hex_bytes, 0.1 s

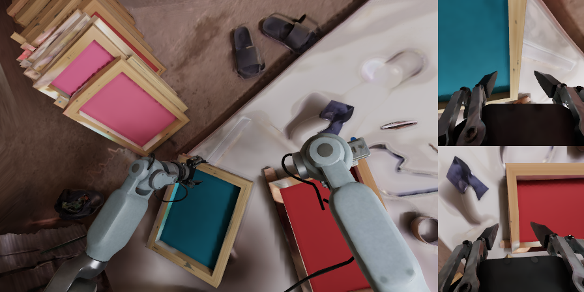R 74 790 68, 6 100 0, 29 -1 -96, 70. L -347 862 76, 22 97 8, 36 -16 92, 77. Camera 951, -31 93 19, 95 31 0

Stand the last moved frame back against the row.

8008008008008008004E88007F583B8168097FC4FA
